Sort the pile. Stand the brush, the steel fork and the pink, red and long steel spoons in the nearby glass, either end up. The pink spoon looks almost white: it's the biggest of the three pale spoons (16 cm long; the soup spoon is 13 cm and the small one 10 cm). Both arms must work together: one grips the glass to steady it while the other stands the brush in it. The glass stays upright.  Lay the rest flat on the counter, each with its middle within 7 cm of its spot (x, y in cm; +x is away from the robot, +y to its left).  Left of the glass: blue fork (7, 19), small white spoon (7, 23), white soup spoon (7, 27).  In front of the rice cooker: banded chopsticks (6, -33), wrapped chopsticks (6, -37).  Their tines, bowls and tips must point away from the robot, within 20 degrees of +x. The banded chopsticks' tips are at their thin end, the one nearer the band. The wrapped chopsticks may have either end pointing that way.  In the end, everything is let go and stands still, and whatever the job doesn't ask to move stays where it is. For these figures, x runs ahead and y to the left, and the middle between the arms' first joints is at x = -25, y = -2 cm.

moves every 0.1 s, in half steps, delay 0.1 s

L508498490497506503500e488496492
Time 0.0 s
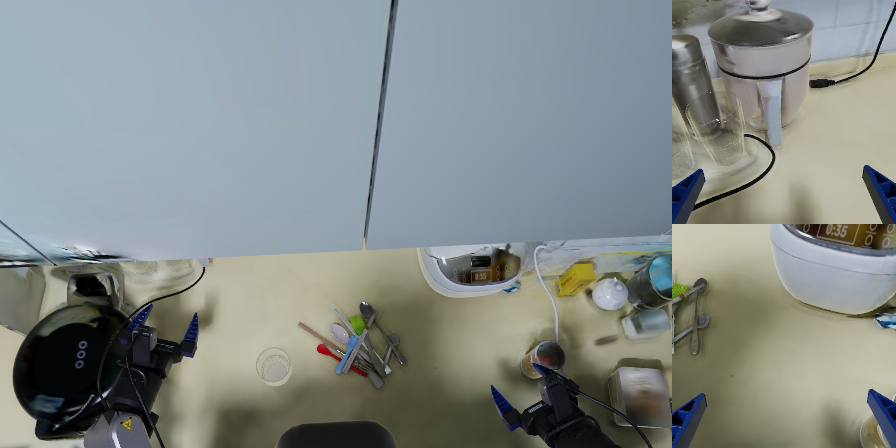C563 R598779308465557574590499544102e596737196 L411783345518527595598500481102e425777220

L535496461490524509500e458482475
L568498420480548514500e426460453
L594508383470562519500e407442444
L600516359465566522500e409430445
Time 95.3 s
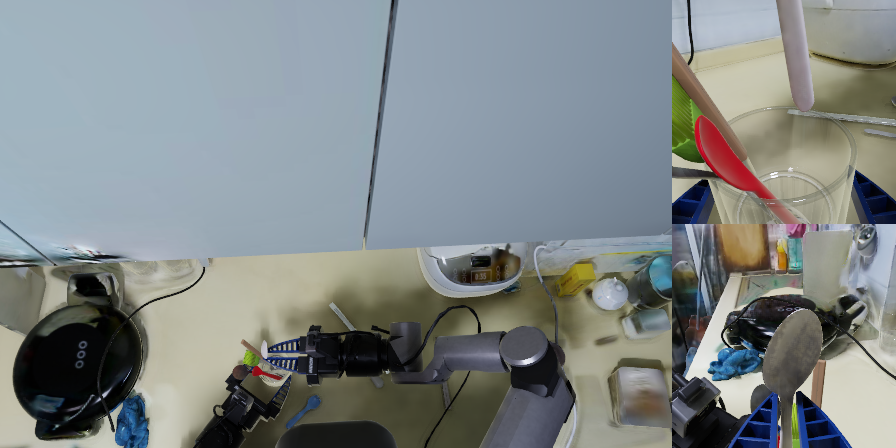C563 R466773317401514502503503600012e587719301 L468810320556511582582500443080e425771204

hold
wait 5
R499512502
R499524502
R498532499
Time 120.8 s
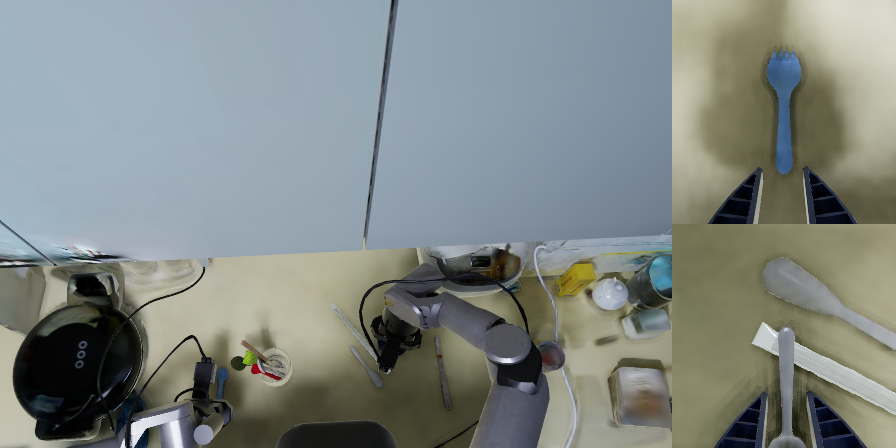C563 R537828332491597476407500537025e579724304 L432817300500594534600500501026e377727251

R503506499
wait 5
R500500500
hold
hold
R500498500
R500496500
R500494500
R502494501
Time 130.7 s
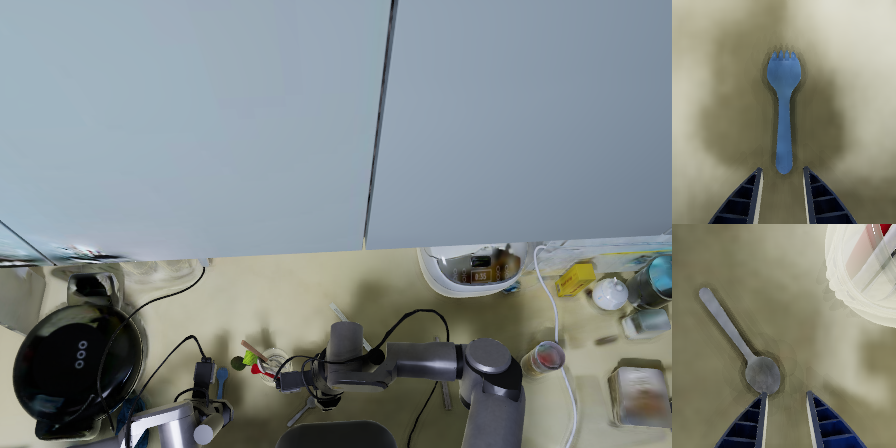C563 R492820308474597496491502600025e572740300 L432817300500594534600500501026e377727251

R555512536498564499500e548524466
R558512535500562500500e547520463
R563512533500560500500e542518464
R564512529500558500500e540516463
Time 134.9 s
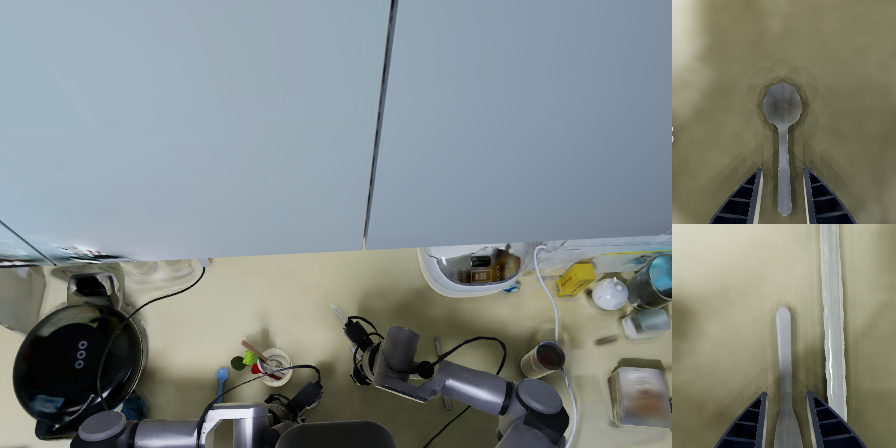C563 R522824324485597520580500560025e591747284 L481825294525594523569500428026e400754270

L504500499
L504500499
hold
hold
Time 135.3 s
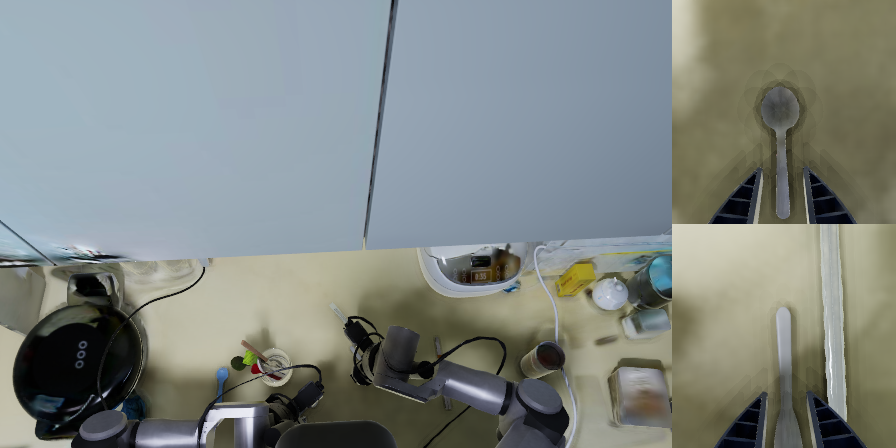C563 R522824324485597520580500560025e591747284 L481825294525594523569499428026e400754270

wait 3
L500504500
L500510500
L500514500
L501514498
L501512498
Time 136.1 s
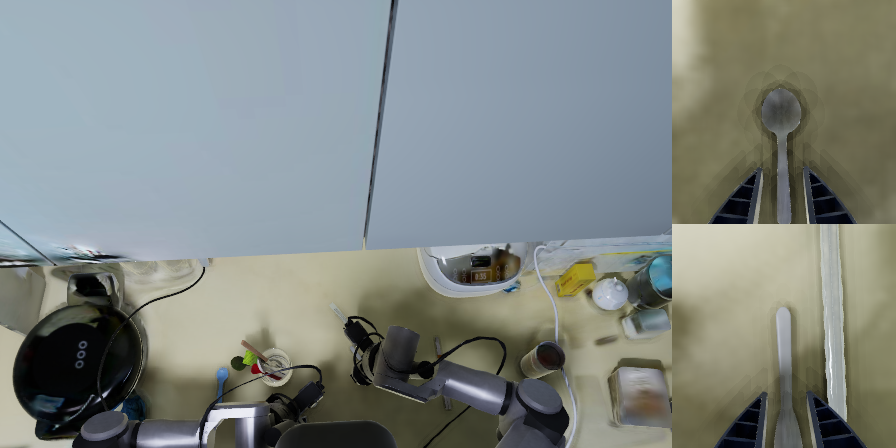C563 R522824324485597520580500560025e591747284 L482826294525594524569500428026e400754270

L501512498
L498512499
L499508497
L499502497
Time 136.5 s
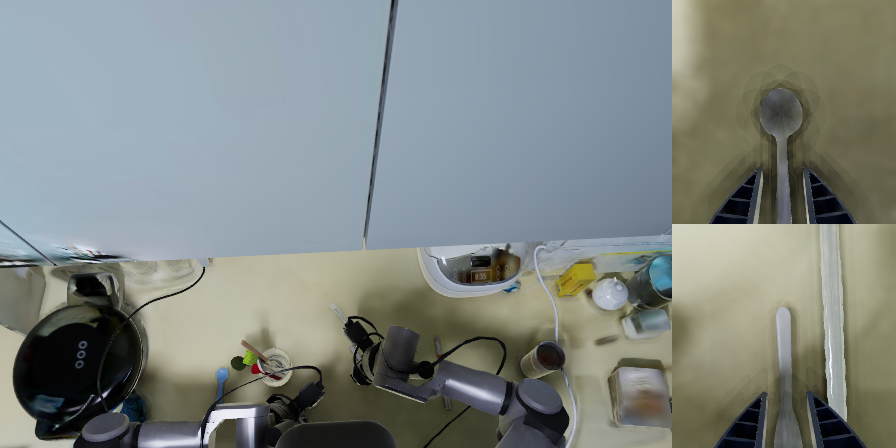C563 R522824324485597520580500560025e591747284 L481829295525594524569500428026e400755269

hold
hold
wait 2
L501500498499502502475
L500500500499502502475
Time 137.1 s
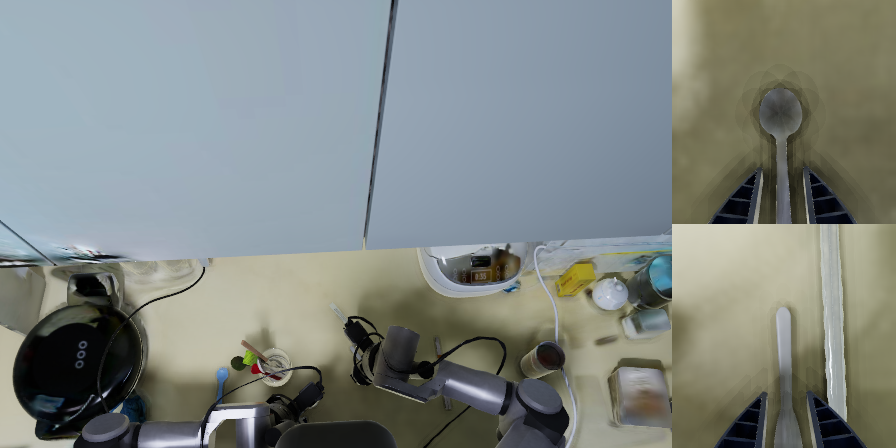C563 R522824324485597520580500560025e591747284 L481829294525594523569500427019e400755269

L500500500500500500488
L499500502500500500495
L499500502500500500495
L499500502500500500495
L499468502
L499436502
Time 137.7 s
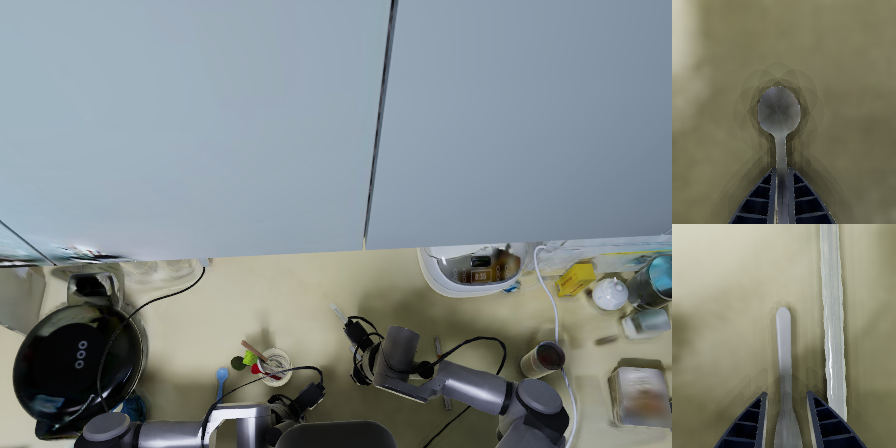C563 R522824324485597520580500560025e591747284 L481828294525594522568499427007e401755269

L502452507
L501484509
L499498504
L499498504
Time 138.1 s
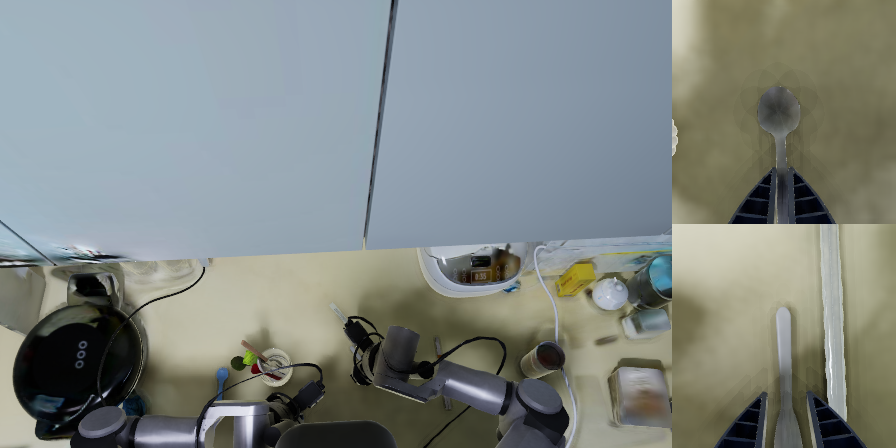C563 R522824324485597520580500560025e591747284 L482821294525594522568499427007e400752271

L499498504
L499498504
L501498504
L501498504
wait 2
L472500494503494499495
L445500487503490497495
L431502480503490499495
L430502482503490499495
L431502480503488499495
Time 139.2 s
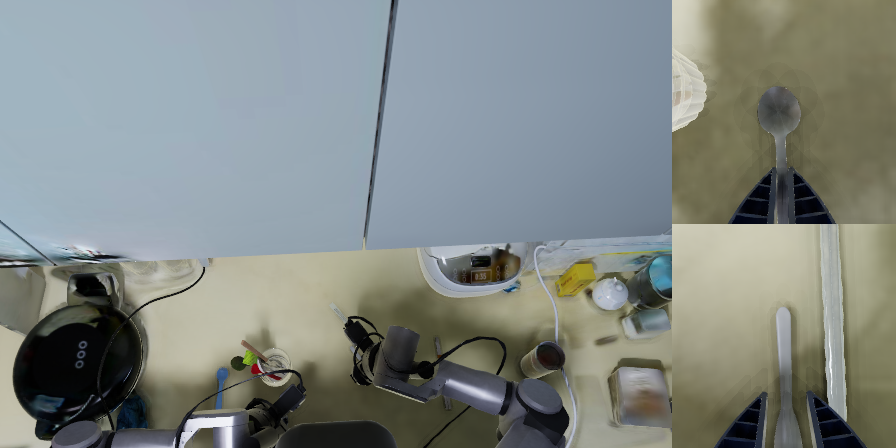C563 R522824324485597520580500560025e591747284 L471821292525593527572500431007e390747263

L431502480503488499495
L433502479501490496495
L431502480501490498495
L429502479503488499495
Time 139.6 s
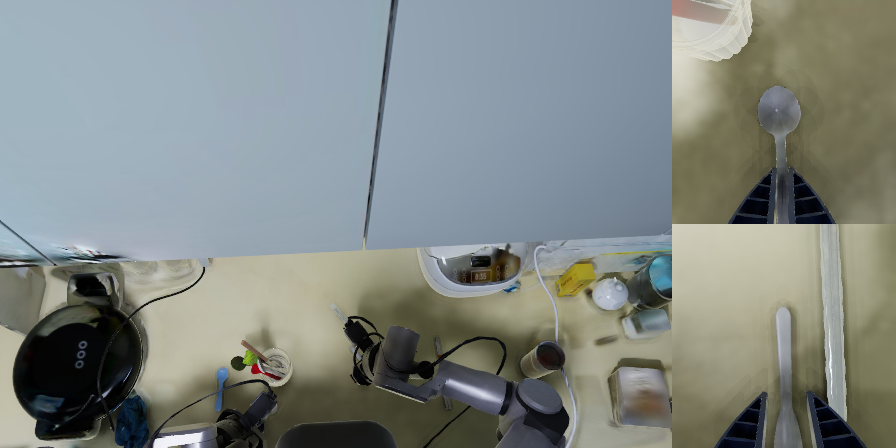C563 R522824324485597520580500560025e591747284 L457821288525592530578500437007e380736252

L431502480503488499495
L428504483500486500495
L428502494500484500495
L435502517500476500495
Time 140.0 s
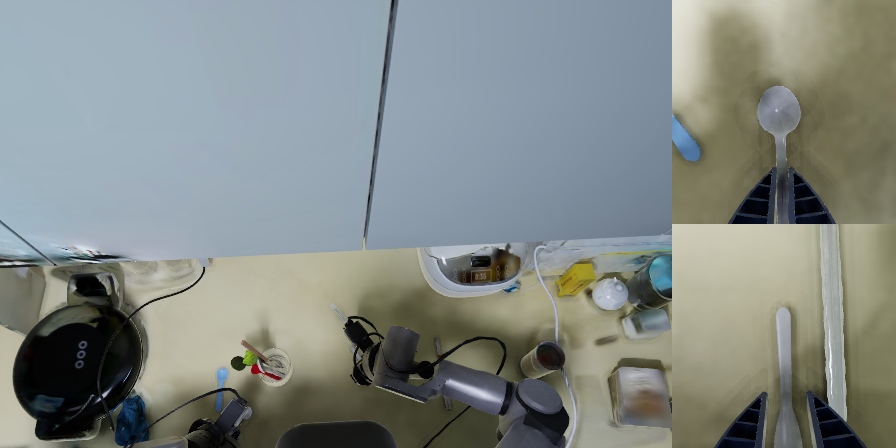C563 R522824324485597520580500560025e591747284 L443822285523591534584499445007e375723244

L441502536499470502495
L456500552497468501495
L464500561495466502495
L471498570497464503495e506528519
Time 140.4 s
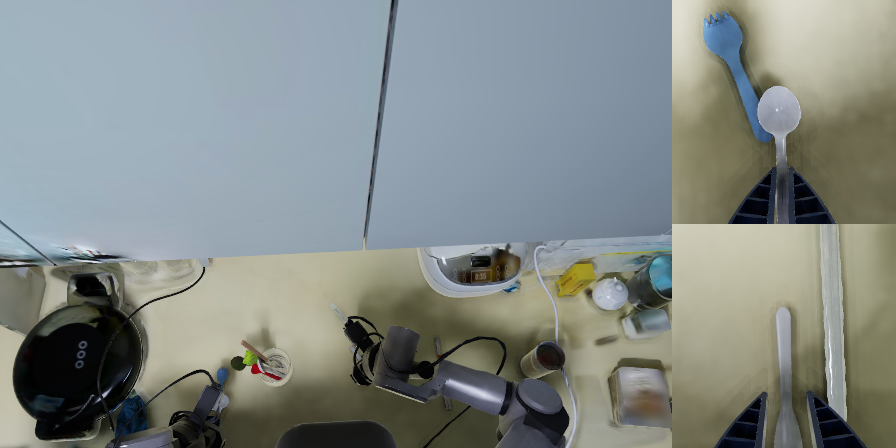C563 R522824324485597520580500560025e591747284 L432822292514592536594499465007e374719243

L471498570497466501495e508532520
L485498541500480500495
L485498537499482502495
L485502537497480501495
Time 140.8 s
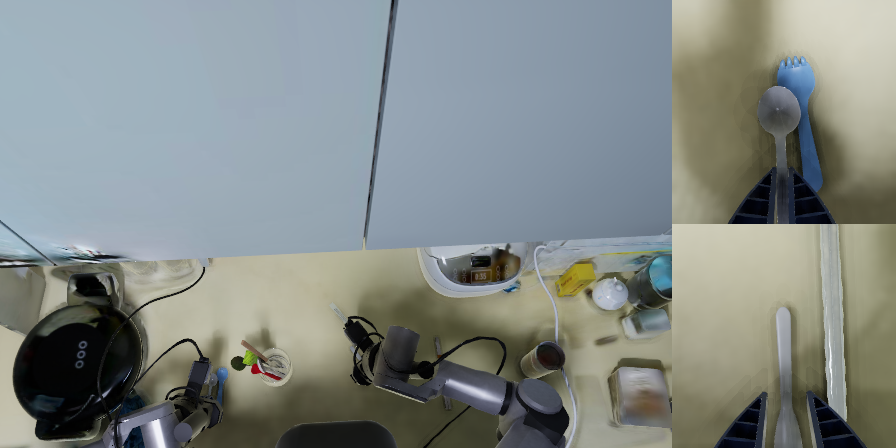C563 R522824324485597520580500560025e591747284 L427822302506593536599500483007e375723247

L482500545500480500495
L491500526498488499495
L495508515500494500495
L499516510500496500495
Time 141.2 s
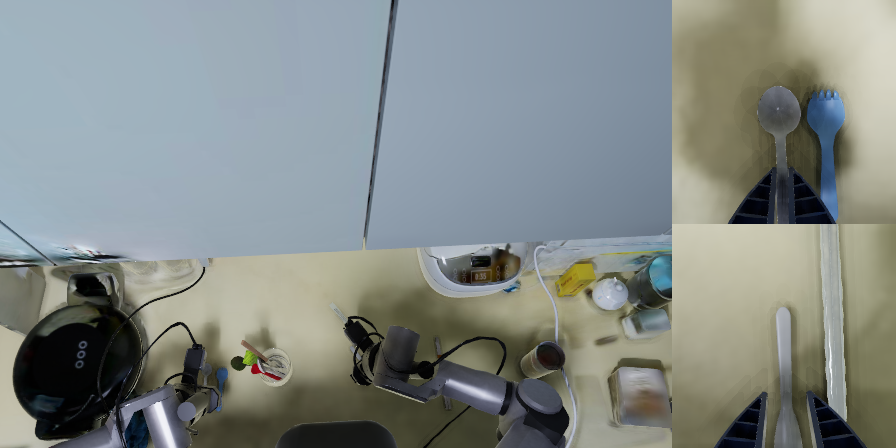C563 R522824324485597520580500560025e591747284 L424823309501594534600500496007e377727250

L498520506
L499516504500496500495
L499514504
L497514501
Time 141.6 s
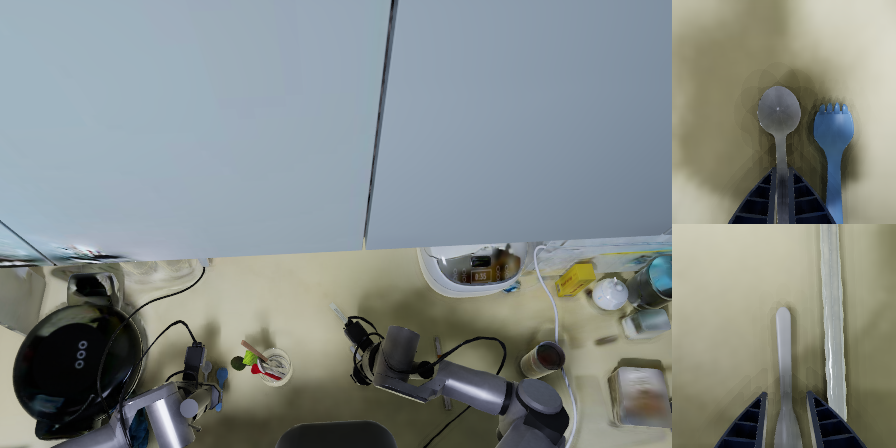C563 R522824324485597520580500560025e591747284 L423826310501594535600500499007e378729251

L497514503497498501495
L499514504
L501508503
L500504500
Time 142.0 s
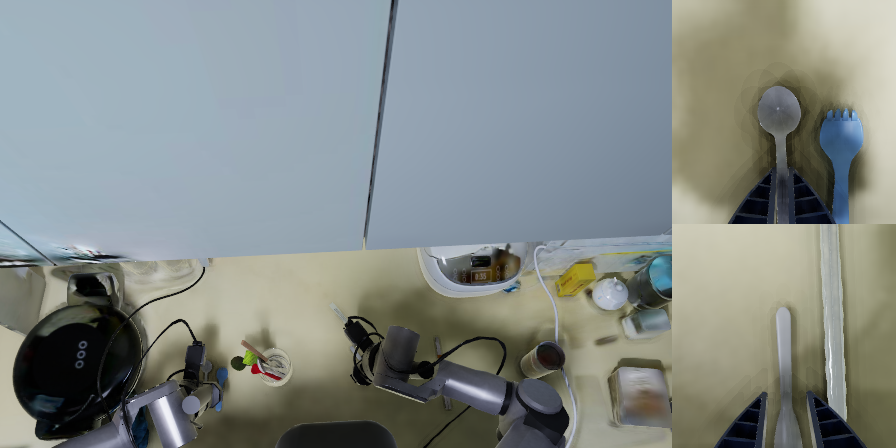C563 R522824324485597520580500560025e591747284 L423828311500594534600500501007e378731251

hold
hold
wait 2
L500500500500498500521
L500500500500498500521
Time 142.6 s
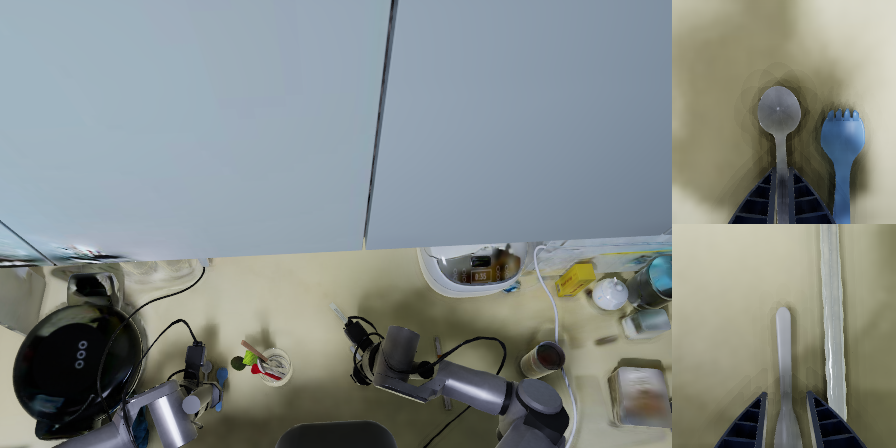C563 R522824324485597520580500560025e591747284 L423829311500594534600500501009e378732251

L500500500500500500514
hold
hold
hold
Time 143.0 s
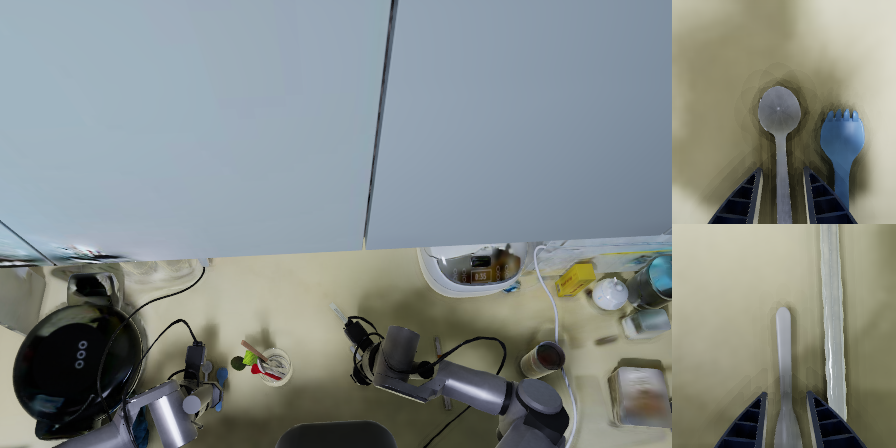C563 R522824324485597520580500560025e591747284 L423829311500594534600500501026e378731251

hold
L500454483
L501408466
L498434480
L499480496
hold
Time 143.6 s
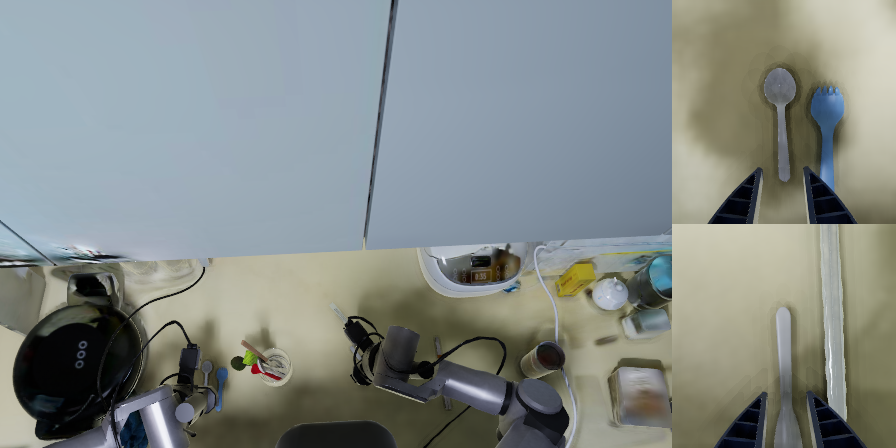C563 R522824324485597520580500560025e591747284 L423817307500594534600500501026e376722249

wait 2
R500504500
R500506500
R498508499
R497508497e503480516
R497510497e504476518
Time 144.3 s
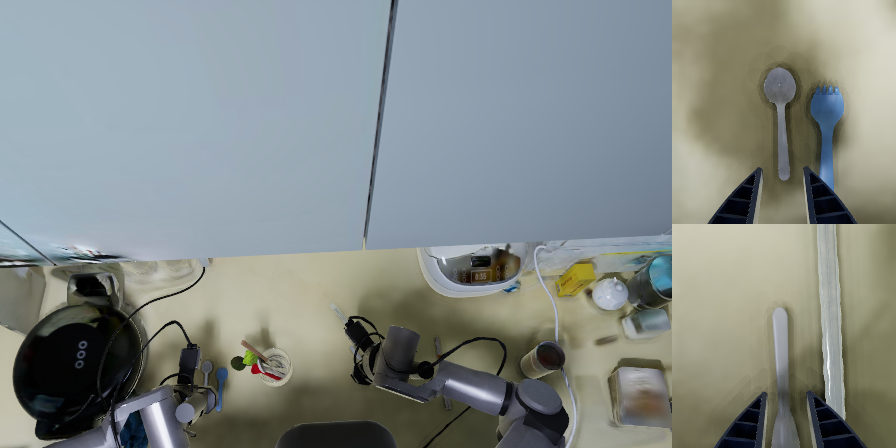C563 R522825324484597520580500560025e591747284 L423817307500594534600500501026e376722249

R503508503
R500508500
R499506502
R497508501e500488511
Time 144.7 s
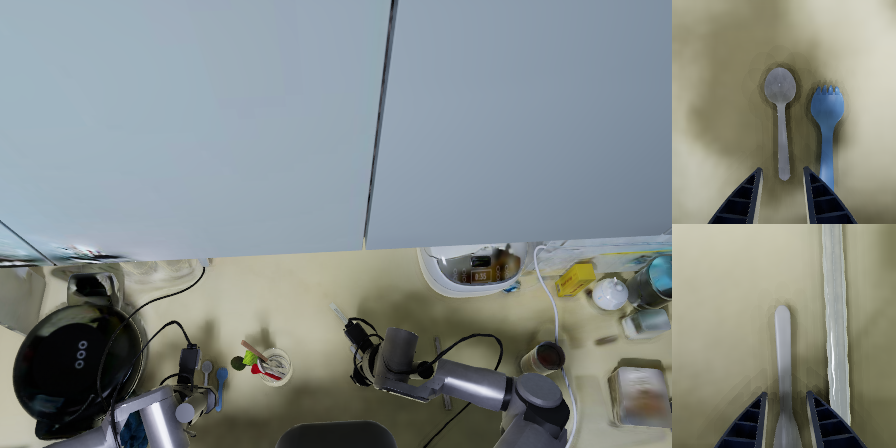C563 R522827324485597521580500560025e591745286 L423817307500594534600500501026e376722249

R496508499e500486513
R502506501
R500508500
R500506500
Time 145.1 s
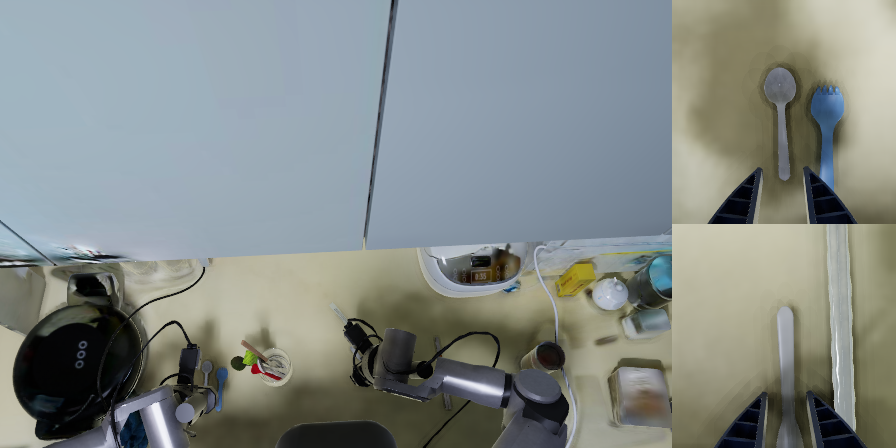C563 R522828324485597521580500560025e591743288 L423817307500594534600500501026e376722249

hold
R500500500
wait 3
R500500500500500500476
R500500500500500500476
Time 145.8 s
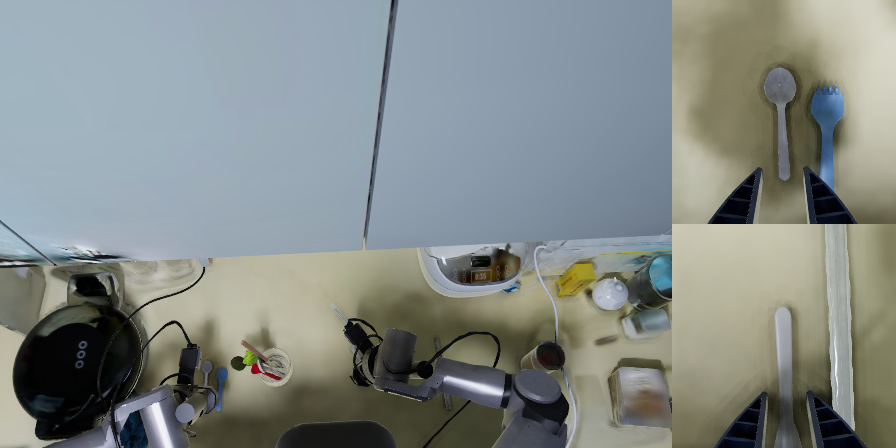C563 R522829324484597521580500560018e591743288 L423817307500594534600500501026e376722249

R500500500500500500489
R500500500500500500494
R500500500500500500494
R500500500500500500494
R500452500
R500404500
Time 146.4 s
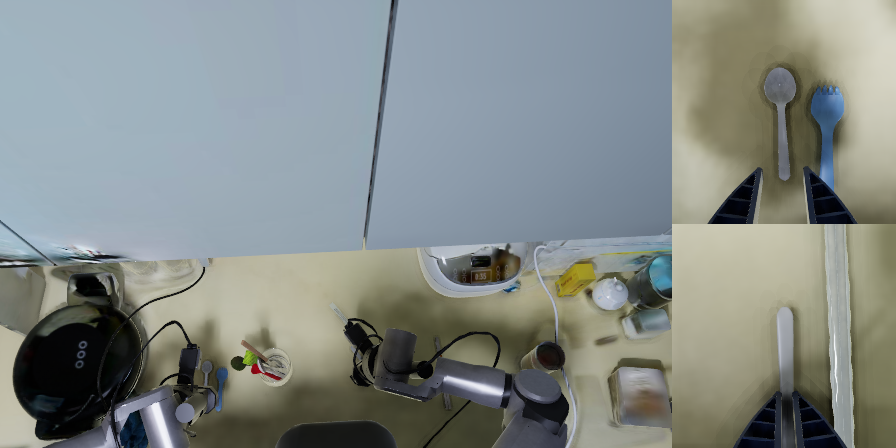C563 R522829324484597521580500560007e591743288 L423817307500594534600500501026e376722249

R496426511
R497474509e502480511
Re500488506
hold
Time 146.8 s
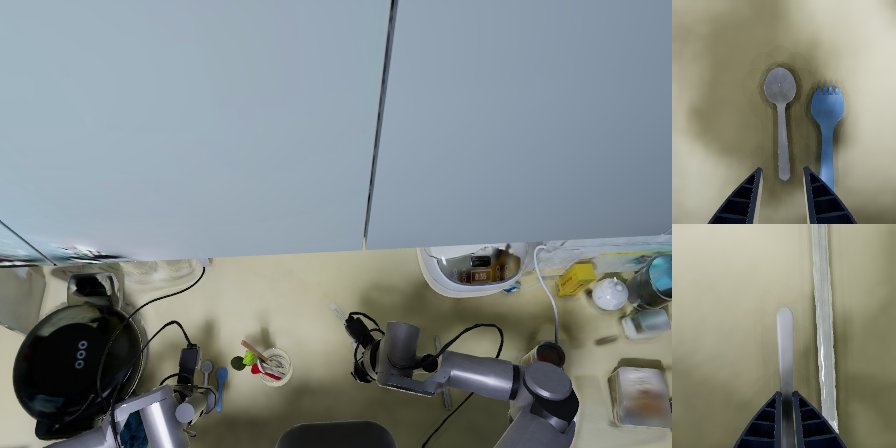C563 R522817324485597520580500560007e593737290 L423817307500594534600500501026e376722249

hold
hold
R491502495500496500494e495504502
R466510482498482499494e480512510
R432520463496462501494e458526517
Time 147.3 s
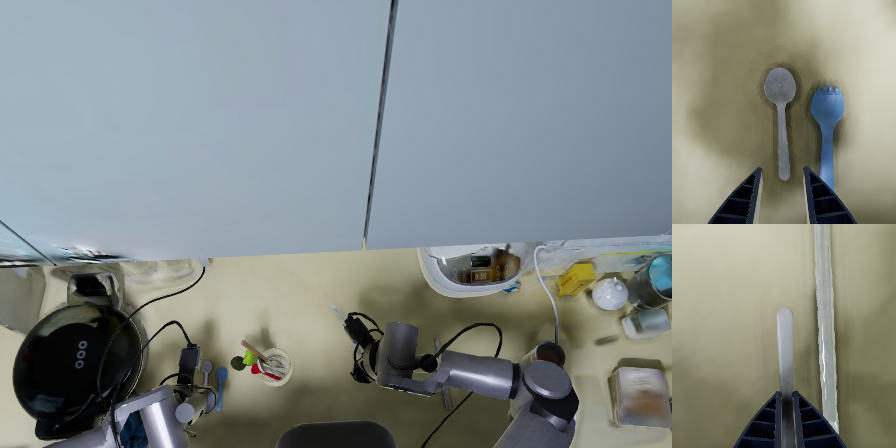C563 R521817323484597520578500563007e592737291 L423817307500594534600500501026e376722249

R408526448496448501494e440534521
R390528432496438501494e424538524
R381526418497428501494e412538522
R381522409499424502494e405534517
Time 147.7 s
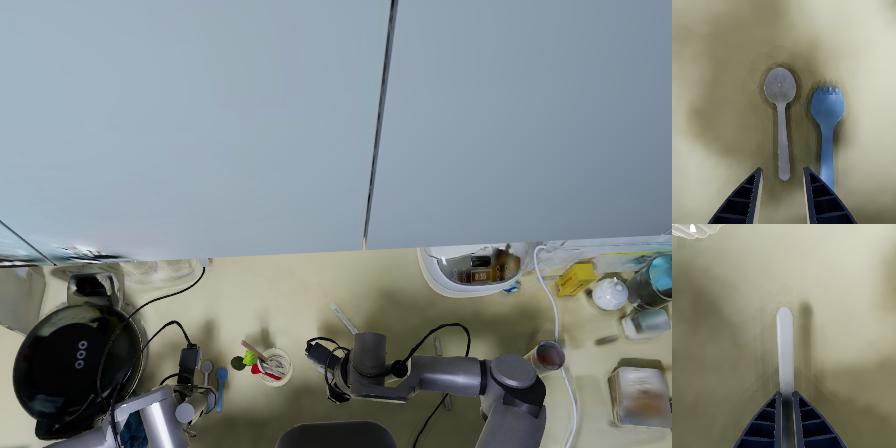C563 R502822311478597509546502589007e579743295 L423817307500594534600500501026e376722249

R389518406501424503494e404530513
R402512410504430501494e409524506
R420508421504440501494e419518501
R440504436504452501494e437510499
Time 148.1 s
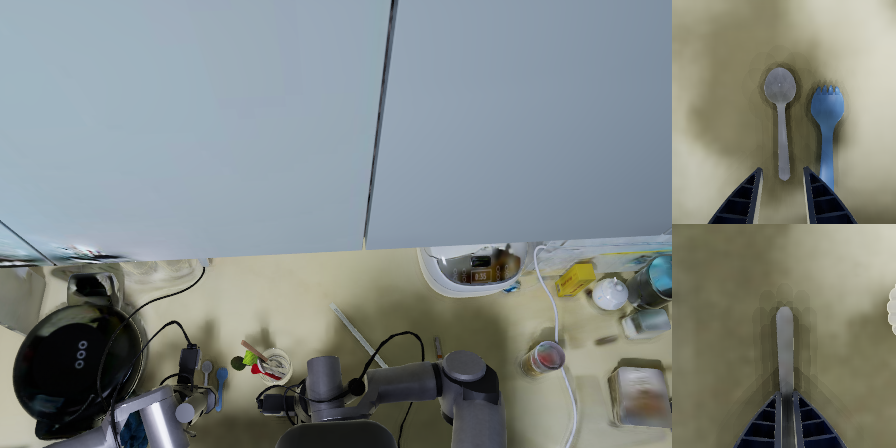C563 R482826294475597498500502600007e563749297 L423817307500594534600500501026e376722249

R467502461502472501494e462506499
R488502485500490500494e484502498
hold
hold
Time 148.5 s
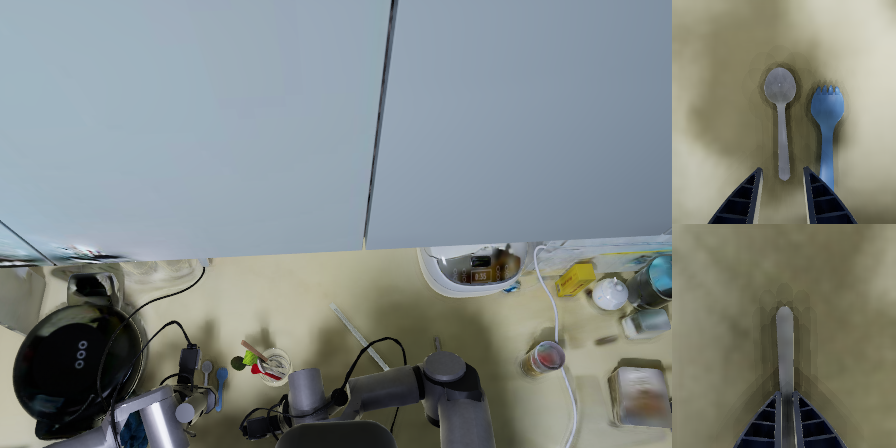C563 R474826286474596494477500597007e555750297 L423817307500594534600500501026e376722249

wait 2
R498502499
R498506499
R498508499e494478517
R500508500e493474521
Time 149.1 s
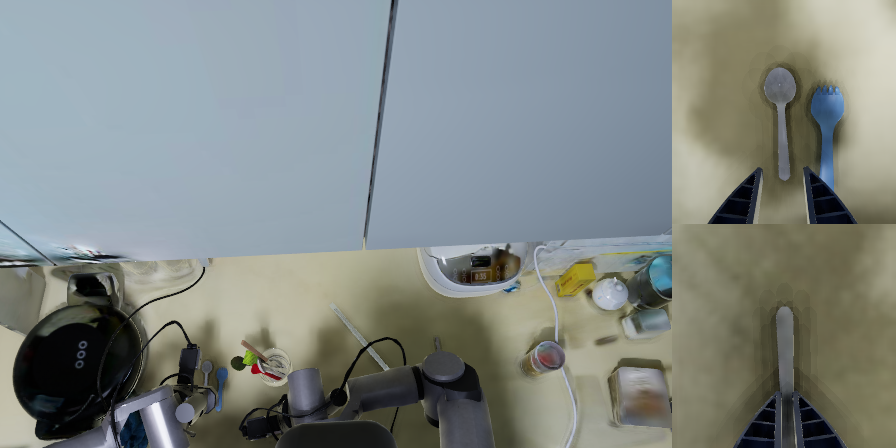C563 R473827285474596493477501597007e554750297 L423817307500594534600500501026e376722249

R506508508
R503508503
R501504503
Re497490508
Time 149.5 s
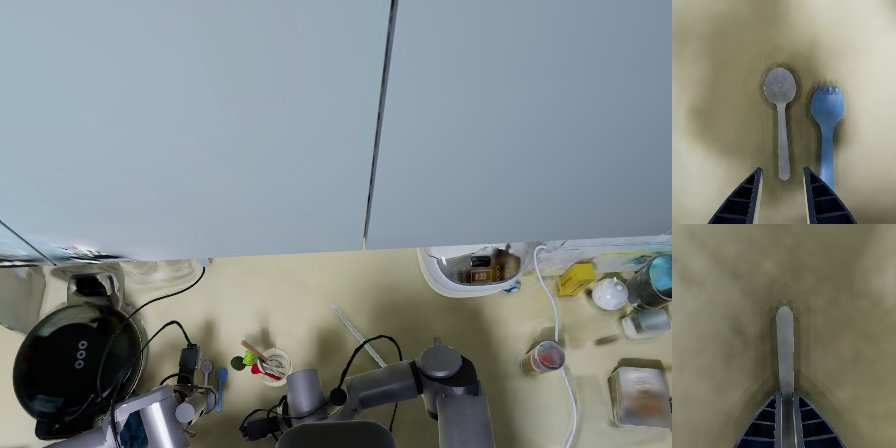C563 R474828286475597494477500597007e553747299 L423817307500594534600500501026e376722249

Re497490508
R503500503
hold
hold
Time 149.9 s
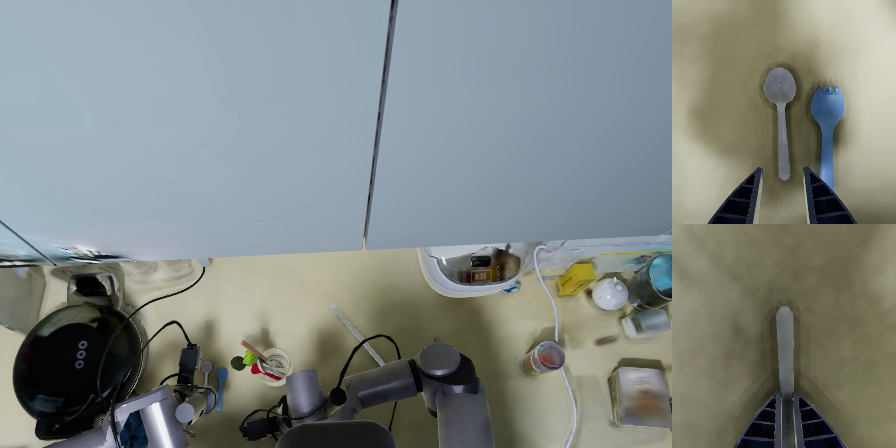C563 R474828285475597494477500597007e553746300 L423817307500594534600500501026e376722249

hold
R501500503500500500522
R499500502500500500522
R500500500500500500516
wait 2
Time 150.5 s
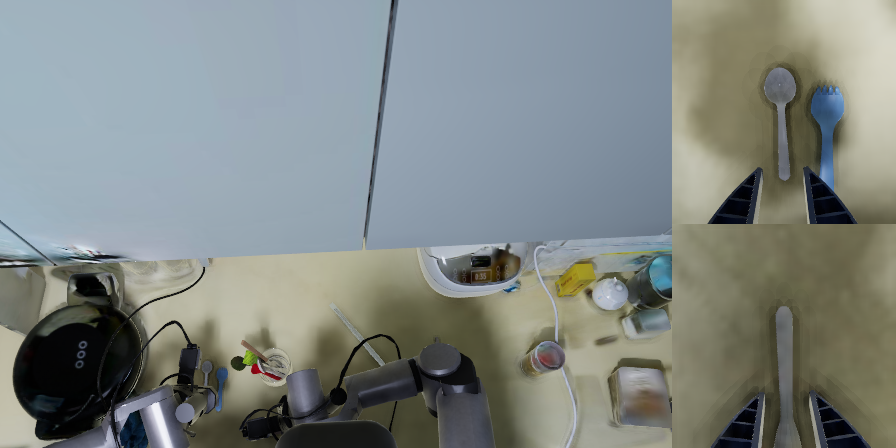C563 R474828286475597494477500597028e553746300 L423817307500594534600500501026e376722249

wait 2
R500456500
R500410500
R494432506
R495478507e495474513
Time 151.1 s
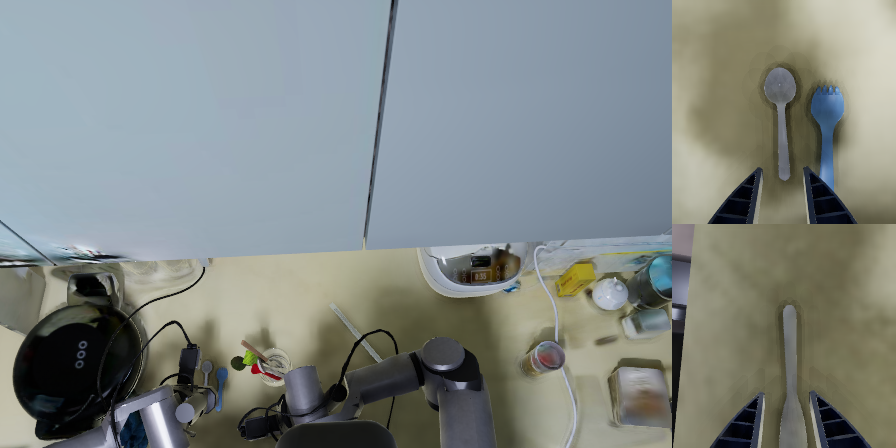C563 R474819285475597493477501597028e553742303 L423817307500594534600500501026e376722249

Re497484509
R501500504
hold
hold
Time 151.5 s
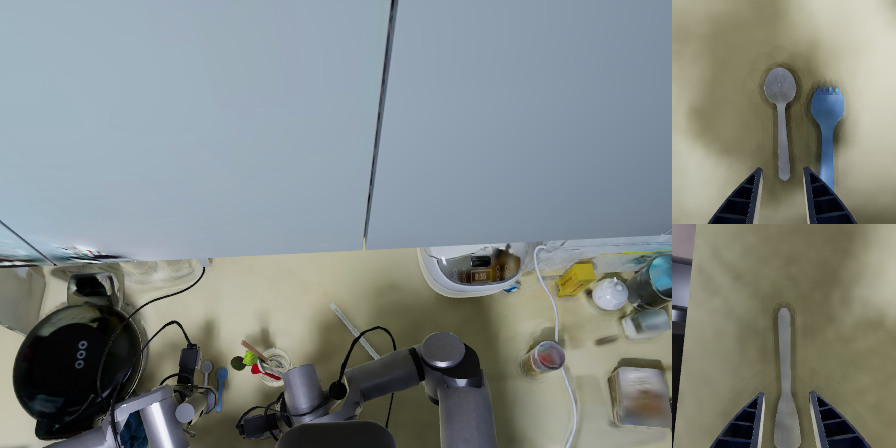C563 R474817286475597494477500597028e555739304 L423817307500594534600500501026e376722249

R506502536500520500500e518504498
R539510630497568503500e563512490
R608524729497618503500e615516475
R696538768499642497500e638514457
R641526654499584497500e583508470
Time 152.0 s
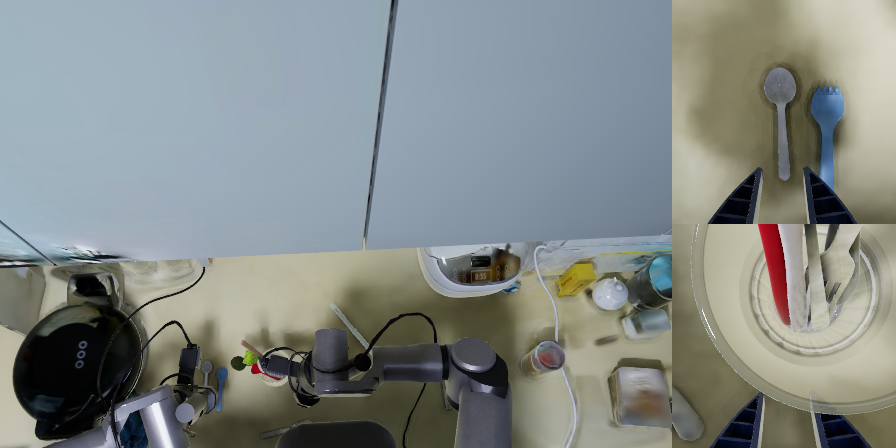C563 R488820318474596508535502594028e567741301 L423817307500594534600500501026e376722249

R651522613499568496500e568502469
R637516593501564498500e559500470
R600512561502538494500e538498482
R516502508500506500500
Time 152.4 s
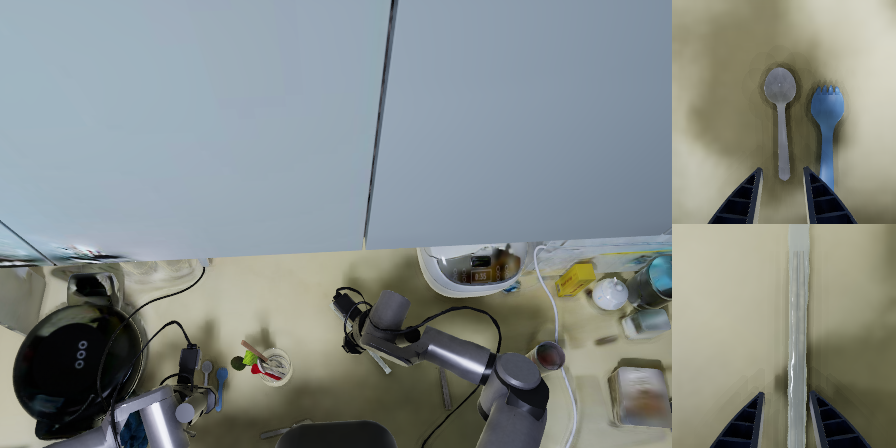C563 R517824341483597519575500566028e582742295 L423817307500594534600500501026e376722249

hold
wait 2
L518500479503514499500
L535498459503530497500
L543502445501536496500
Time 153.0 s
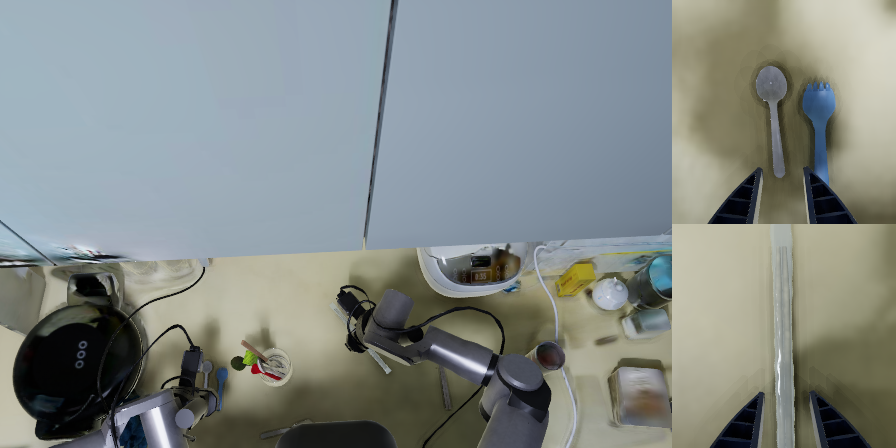C563 R519824342484597520577500564028e583742295 L424817306501594535600500497026e375722249

L542500447503536497500
L545502450503536497500
L545504456503536497500
L546506465501536496500
